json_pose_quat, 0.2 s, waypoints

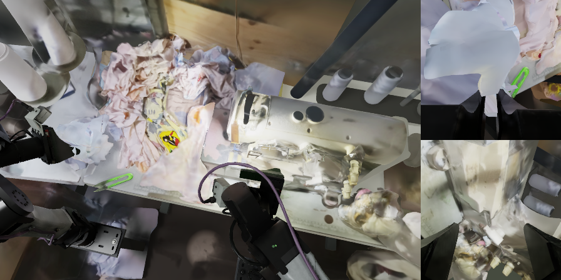R 216 -210 163, 75 -1 -66, 66 1 75, 86. L 221 367 99, 64 -52 -56, -25 -84 49, 10. Camera 7 -95 867, 39 9 -91, 21 -98 0
{"right": {"position": [0.216, -0.210, 0.163], "rotation": [0.297, 0.641, 0.647, 0.287], "gripper": 0.086}, "left": {"position": [0.221, 0.367, 0.099], "rotation": [0.285, 0.884, -0.020, 0.370], "gripper": 0.010}}

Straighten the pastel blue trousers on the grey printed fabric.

{"right": {"gripper": 0.087}, "left": {"position": [0.219, 0.363, 0.084], "rotation": [0.289, 0.884, -0.016, 0.366], "gripper": 0.004}}
